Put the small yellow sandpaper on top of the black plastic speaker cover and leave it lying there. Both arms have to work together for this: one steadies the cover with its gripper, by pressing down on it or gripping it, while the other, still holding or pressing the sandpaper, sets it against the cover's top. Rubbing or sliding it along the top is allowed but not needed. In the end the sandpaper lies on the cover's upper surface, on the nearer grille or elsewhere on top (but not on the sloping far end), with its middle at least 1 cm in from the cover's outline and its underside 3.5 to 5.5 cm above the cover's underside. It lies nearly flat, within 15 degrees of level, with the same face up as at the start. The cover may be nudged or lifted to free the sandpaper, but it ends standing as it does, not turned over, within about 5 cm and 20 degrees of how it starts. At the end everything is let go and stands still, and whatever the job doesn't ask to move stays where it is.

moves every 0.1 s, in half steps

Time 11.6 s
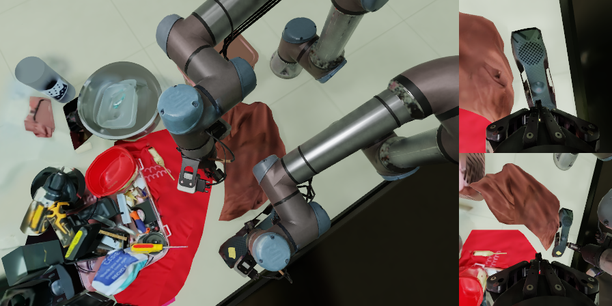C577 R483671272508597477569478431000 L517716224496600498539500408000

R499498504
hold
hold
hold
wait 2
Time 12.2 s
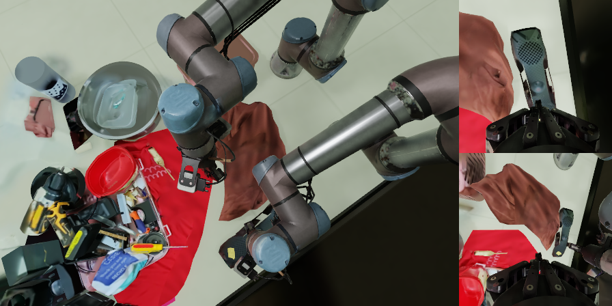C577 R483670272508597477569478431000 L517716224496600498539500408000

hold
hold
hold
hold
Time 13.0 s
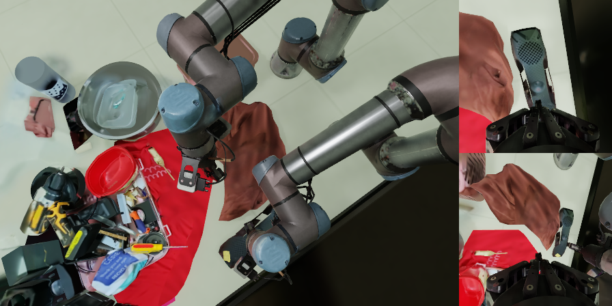C577 R483670273508597477569478431000 L517716224496600498539500408000

hold
hold
hold
hold
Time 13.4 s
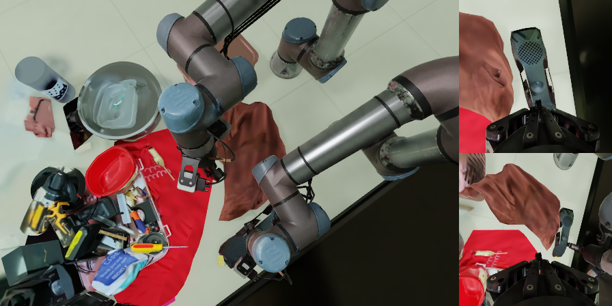C577 R483670273508597477569478431000 L517716224496600498539500408000

hold
hold
R498500510 L485500490500504500500
R495500519 L469498480501506498500
R491500535 L440498460501514498500
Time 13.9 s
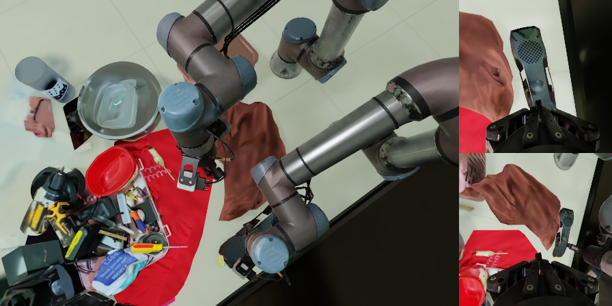C577 R483670273508597477569478430000 L515716223496600498538500408000

R488500549 L415498442501520496500
R487500557 L389504424501526496500
R485500563 L371510411502530494500
R486500561 L368522408502530494500
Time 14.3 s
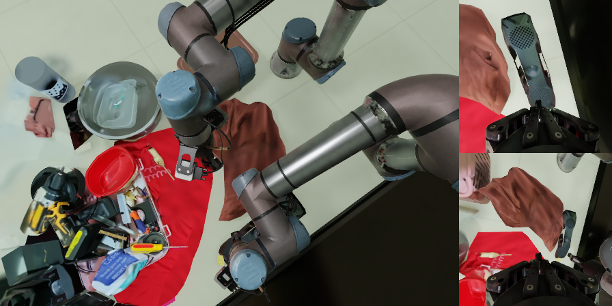C577 R481670280508597477569478430000 L503716215498600499529500404000

R487500557 L370532409502530494500
R489500547 L390544423501528496500
R492500538 L409552436501524496500
R495500524 L436552455501518498500
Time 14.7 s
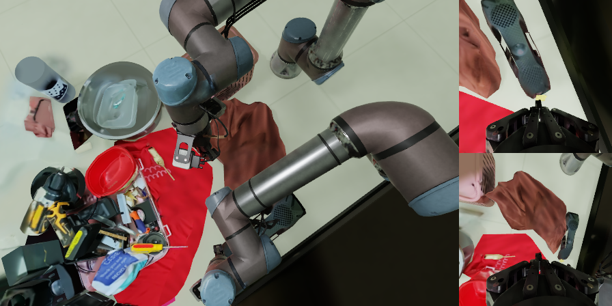C577 R480670286508597477569478430000 L489721205499600500518500402000

R497500514 L458548469501514498500
R499500508 L477536483501510498500
R500500504 L487522489500506500500
L494512493
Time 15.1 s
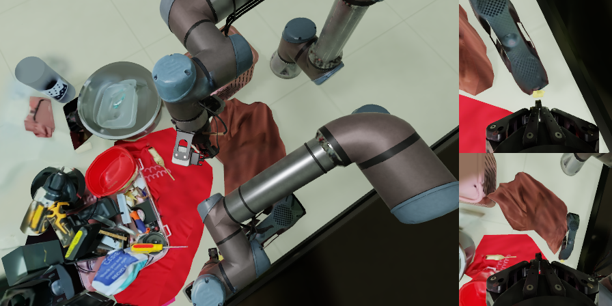C577 R479670287508597477569478430000 L486726203500600500513500401000

L497506497
hold
hold
hold
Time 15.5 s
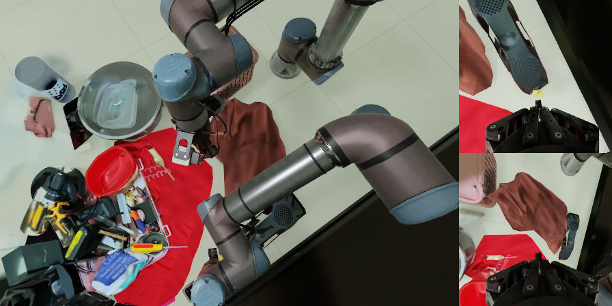C577 R479670287508597477569478431000 L485726202500600500513500401000

hold
L501508498
L501516496
L501528496
L503536497
L503542497
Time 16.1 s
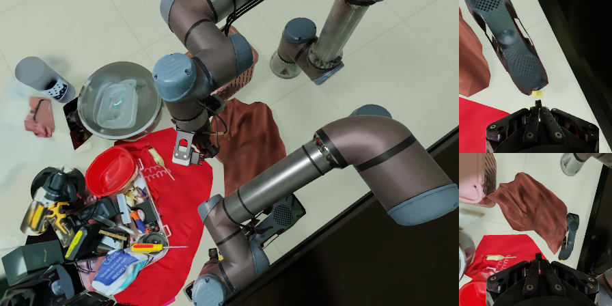C577 R479670287508597477569478431000 L485729202500600500513500401000

L503546499
L501542498
L501538498
L501530498
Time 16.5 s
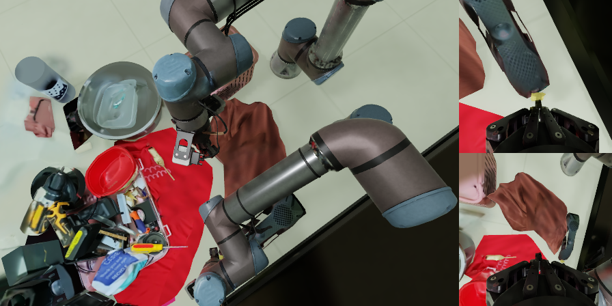C577 R479670287508597477569478431000 L486734202500600500513500401000

L500524500
L500516500
L500510500
L500504500
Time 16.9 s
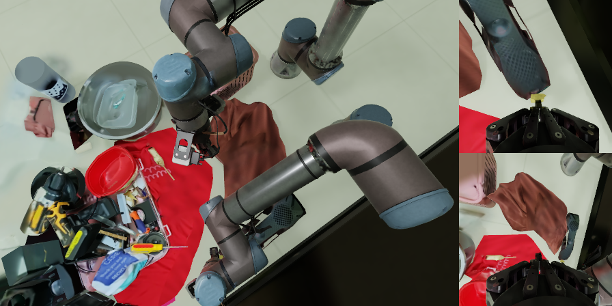C577 R479670287508597477569478431000 L486737202500600500513500401000

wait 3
L500502500
hold
L500504500
L500506500
L500506500
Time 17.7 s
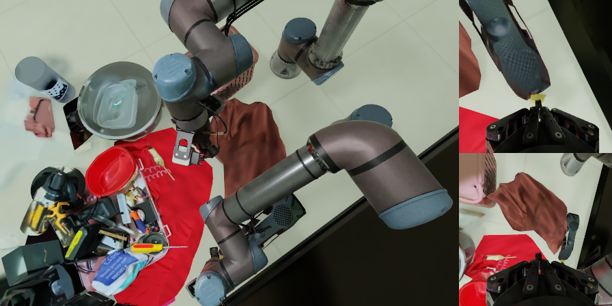C577 R479670287508597477569478431000 L486737202500600500513500401000

L500506500
L500506500
L500506500
L500506500
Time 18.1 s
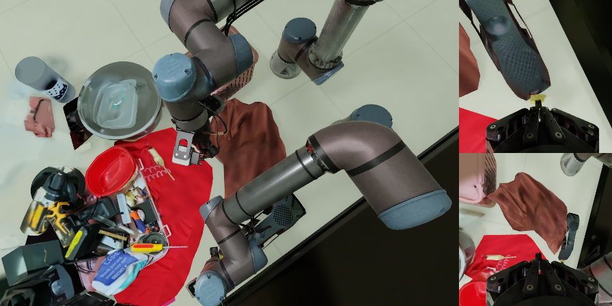C577 R479670287508597477569478431000 L486738202500600500513500401000

L500504500
L500504500
L500504500
L500504500
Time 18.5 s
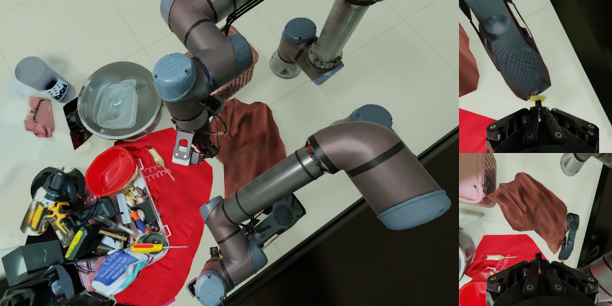C577 R479670287508597477569478431000 L486738202500600500513500401000

L500504500
hold
hold
hold
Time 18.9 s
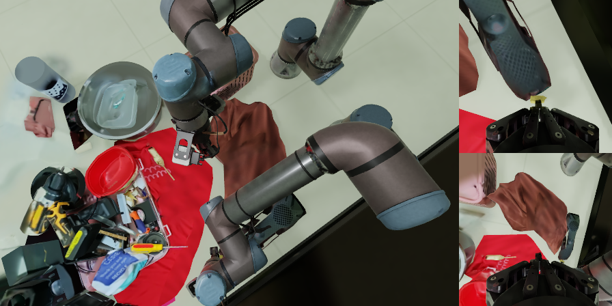C577 R479670287508597477569478431000 L486739202500600500513500401000

hold
L500502500
hold
L500504500
L502504501
L502504501
L502506501
L502506501
L502506501
L502504501
L504504501
L504504501
L504502501
hold
hold
L504500501
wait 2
L504498501
L504498501
L504496501
L502496501
L502496501
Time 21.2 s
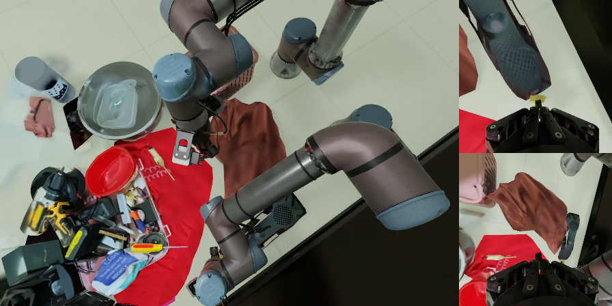C577 R479670287508597477569478431000 L486739202500600500513500401000

L502494501
L502494501
L500494500
L494496498
L488496498
L484496496
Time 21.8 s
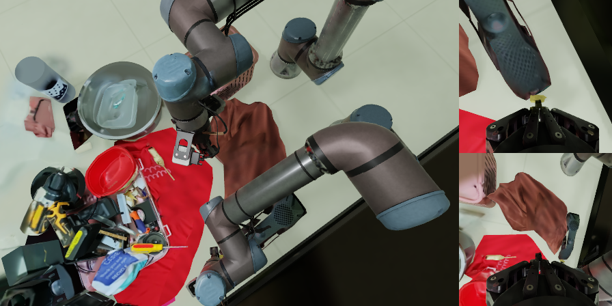C577 R479670287508597477569478431000 L485739202500600500513500401000

L482498496
L481500495
L482502496
L482504496
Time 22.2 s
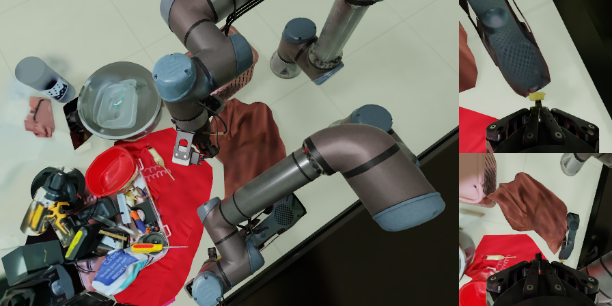C577 R479670287508597477569478431000 L484739201500600500513500401000

L482504496
L484504496
L488504498
L488504498
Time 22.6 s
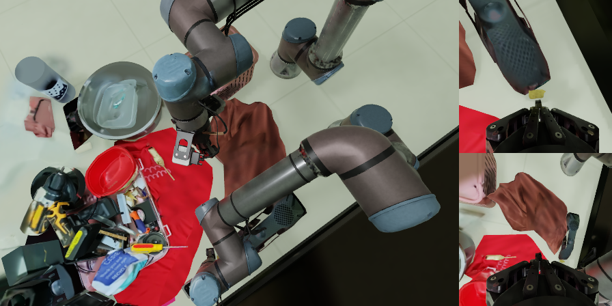C577 R479670287508597477569478431000 L482740201500600500513500401000

L490504498
L489504500
L489506500
L489504500
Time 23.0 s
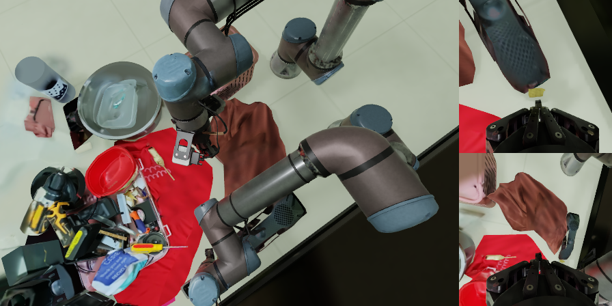C577 R479670287508597477569478431000 L481740200500600500513500401000

L487504500
L487502500
L485502499
L487502500
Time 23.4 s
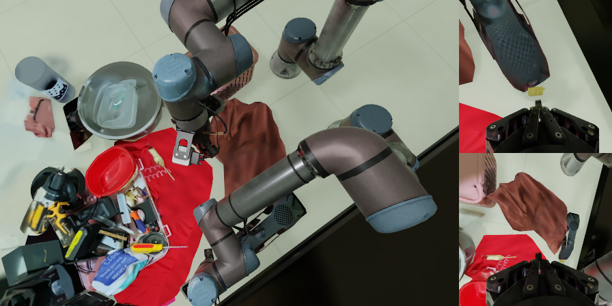C577 R479670287508597477569478431000 L480740200500600500513500401000

L485502499
L487502500
L485502499
L485502499
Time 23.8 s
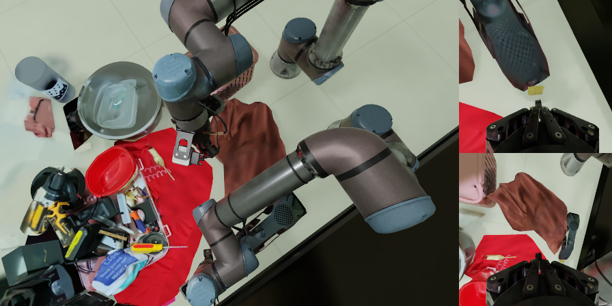C577 R479670287508597477569478431000 L480740200500600500513500401000

L487502501
L493500502
L493500502
L500500500
hold
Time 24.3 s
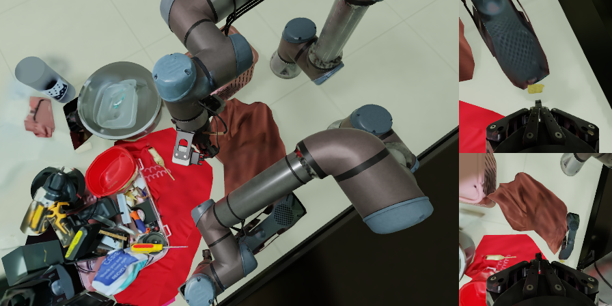C577 R479670287508597477569478431000 L479740200500600500513500401000

L502498501
L502496501
L502494501
L502492501
L502490501
L502488501
L500488500
L500488500
L498490499
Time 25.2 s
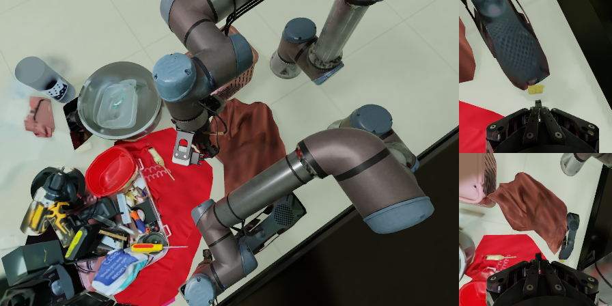C577 R479670287508597477569478431000 L480740200500600500513500401000

L498490499
L498492499
L498492499
L498492499
L498492499
L498494499
L498496499
hold
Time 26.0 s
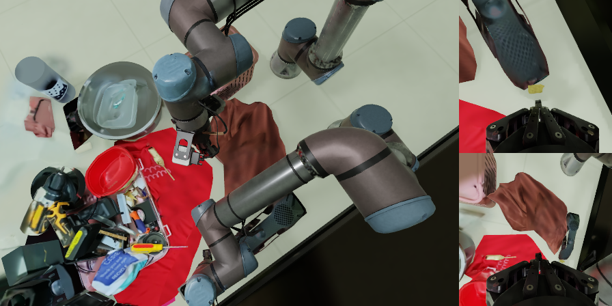C577 R479670287508597477569478431000 L479739200500600500513500401000

hold
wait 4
L503502503500500500540
L502502505500502500540
L505502508500502500540
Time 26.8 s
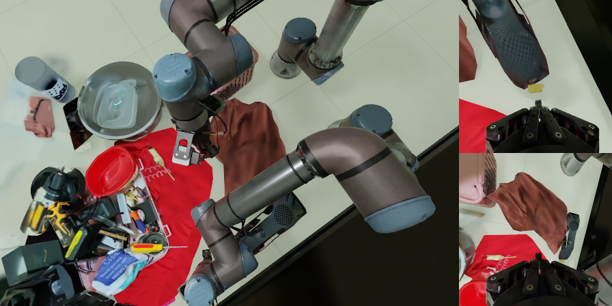C577 R479670287508597477569478431000 L479739200500600500512500401007

L507502511500502500540
L510502512500502500535
L512502513500500500521
L517504511500500500509
